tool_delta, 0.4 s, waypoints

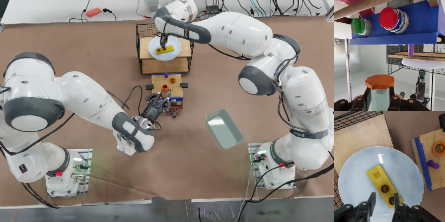R -21 830 764, -10 99 2, -24 -1 -97, 32. L -13 873 484, 54 0 84, -84 1 54, 27. Camera 1055, -1 91 40, 100 1 0

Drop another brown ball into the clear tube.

R498497507500500500499 L500500500500500500473
